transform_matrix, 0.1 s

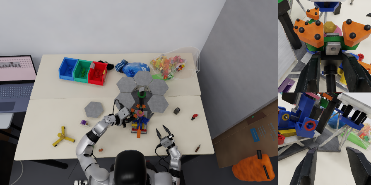R 286 -162 87, 88 47 2, 41 -79 46, 39. L 344 -2 136, 37 -79 -48, -91 -42 0, 26. Camera -16 -21 1102, 47 -2 -88, -1 -100 1
right matrix: -0.235 0.410 0.881 0.286 0.392 -0.789 0.472 -0.162 0.889 0.457 0.025 0.087; gripper: 0.039
left matrix: 0.207 -0.906 0.369 0.344 -0.438 -0.423 -0.793 -0.002 0.875 0.003 -0.484 0.136; gripper: 0.026

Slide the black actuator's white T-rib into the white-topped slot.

right matrix: -0.235 0.411 0.881 0.285 0.393 -0.789 0.473 -0.162 0.889 0.457 0.024 0.086
left matrix: 0.214 -0.906 0.364 0.343 -0.439 -0.422 -0.793 -0.001 0.872 0.010 -0.489 0.129; gripper: 0.000
